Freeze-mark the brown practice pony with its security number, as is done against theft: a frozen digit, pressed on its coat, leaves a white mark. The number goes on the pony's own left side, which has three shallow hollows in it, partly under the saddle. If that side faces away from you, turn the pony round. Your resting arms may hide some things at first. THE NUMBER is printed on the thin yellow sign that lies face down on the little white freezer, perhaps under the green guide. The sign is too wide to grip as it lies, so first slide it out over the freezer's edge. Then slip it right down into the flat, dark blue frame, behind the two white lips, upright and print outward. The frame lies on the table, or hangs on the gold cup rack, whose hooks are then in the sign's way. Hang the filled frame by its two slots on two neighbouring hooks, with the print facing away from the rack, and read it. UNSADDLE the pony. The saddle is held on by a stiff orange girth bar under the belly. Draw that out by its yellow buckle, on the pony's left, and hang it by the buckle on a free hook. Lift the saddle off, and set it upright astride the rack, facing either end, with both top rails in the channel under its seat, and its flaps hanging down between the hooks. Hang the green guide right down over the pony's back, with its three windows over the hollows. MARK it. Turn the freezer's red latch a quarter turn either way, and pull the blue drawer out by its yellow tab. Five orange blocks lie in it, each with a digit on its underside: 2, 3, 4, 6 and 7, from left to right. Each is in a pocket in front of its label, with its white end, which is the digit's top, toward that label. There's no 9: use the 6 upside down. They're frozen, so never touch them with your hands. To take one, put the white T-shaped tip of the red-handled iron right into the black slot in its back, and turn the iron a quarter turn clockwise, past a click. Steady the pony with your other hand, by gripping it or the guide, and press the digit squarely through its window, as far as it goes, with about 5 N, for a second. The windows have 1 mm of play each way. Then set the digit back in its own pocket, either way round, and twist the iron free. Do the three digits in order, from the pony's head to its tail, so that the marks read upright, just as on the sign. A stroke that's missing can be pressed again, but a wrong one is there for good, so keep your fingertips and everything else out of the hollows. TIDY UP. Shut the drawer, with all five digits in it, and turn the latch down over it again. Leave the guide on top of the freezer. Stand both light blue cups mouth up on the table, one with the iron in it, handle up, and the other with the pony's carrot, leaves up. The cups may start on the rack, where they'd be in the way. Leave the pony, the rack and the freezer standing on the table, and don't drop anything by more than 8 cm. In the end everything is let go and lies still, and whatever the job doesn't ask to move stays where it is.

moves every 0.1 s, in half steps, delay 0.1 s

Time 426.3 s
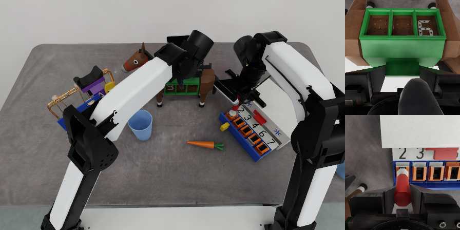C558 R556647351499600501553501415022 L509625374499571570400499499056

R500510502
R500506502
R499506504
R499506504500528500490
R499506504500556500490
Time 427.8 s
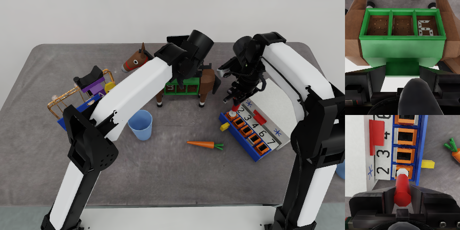C558 R559647352501600501417501445022 L509625374499571570400499499056

R501506504502510498490
R501506504
R501506504
R501506504
R501506504
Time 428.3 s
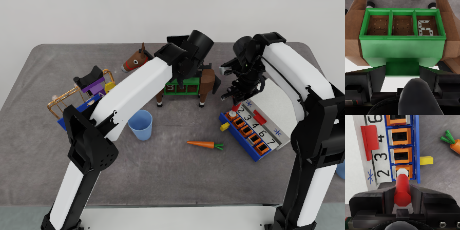C558 R559647352501600501412501453022 L509625374499571570400499499056

R501506504
R502488502500496498490
R502472500500494498490
R502456498500494500490
R504442499
R503436493504492499490
R505432487507488495490
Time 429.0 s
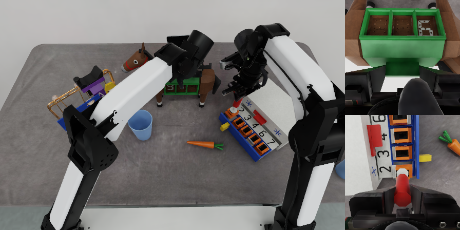C558 R559641353501600501413502451022 L509625374499571570400499499056

R498436467521470486490
R492442454534452480490
R476462453543442478490
R466478465549440477490
R448496474551438479490
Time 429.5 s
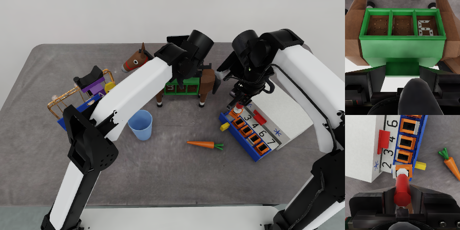C558 R555631343510597521432522430022 L509625374499571570400499499056

R436504482552438481490
R425516490556442484490
R416520494558444484490
R407520499559446487490
R402518502563450489490
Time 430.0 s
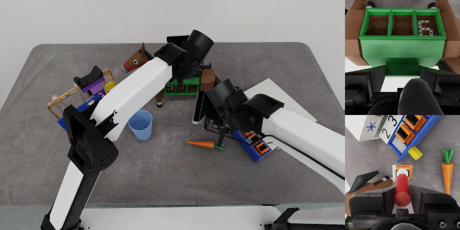C558 R537639335504581558477557421022 L509625374499571570400499499056

R406510505562458493490
R409500505562464495490
R421486508562474497490
R429480507560480497490
R443470510559490499490
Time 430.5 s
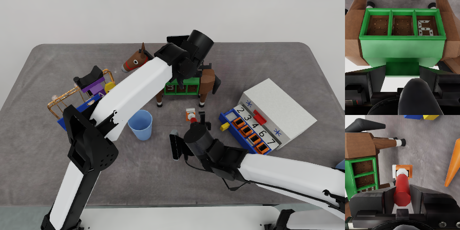C558 R517647332487552584506585448022 L509625374499571570400499499056

R451464511557496500490
R465458514555504500490
R475456514553510502490
R490460512549518501490
R500464512542524502490
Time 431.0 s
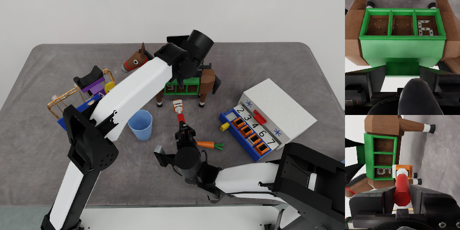C558 R507645333487515598514598487022 L509625374499571570400499499056

R506468511534524504490
R508472510527522507490
R507476505517514507490
R506478503509508508490
R502478502505504507490
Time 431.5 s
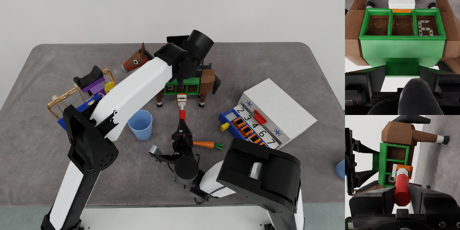C558 R508643334500499600514599501022 L509625374499571570400499499056

R500484502503502505490
R500484502503502505490
R500484502503502505490
R500488502
R500492502
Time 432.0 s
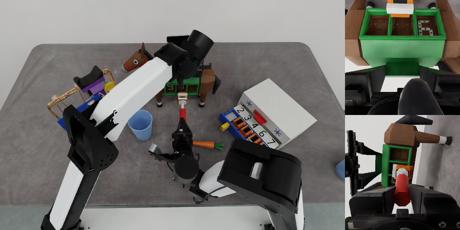C558 R508642334501498600513599502022 L509625374499571570400499499056

hold
hold
hold
hold
R500498508
R500496520501500496490
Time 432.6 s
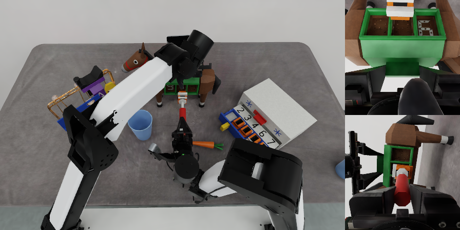C558 R508641335501497600512599502022 L509625374499571570400499499056

R500498524
R498502522
R497504518
R496504520
R494504519
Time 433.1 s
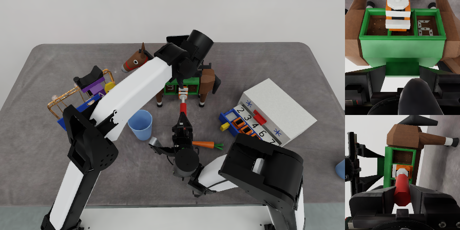C558 R508640339502497600513599503022 L509625375499571571400500498056

R496504520 L503502496
R496506520 L506504491
R498506520 L506504491
R499506516 L508506487495504503490
R498506510 L509506485493506503490
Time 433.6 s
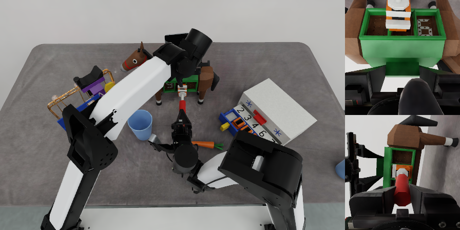C558 R508639341502497600513599503022 L508624376497569572400500496056

R499506508 L509508483493506503490
R499508508 L509508483493506503490
R499508506 L509508483493506503490
R499506506 L509508483493506503490
R499506506 L509508483494506501490
R499506506 L509506483494506501490
R499506506 L509508483494506501490
R499506506 L509508483493506503490
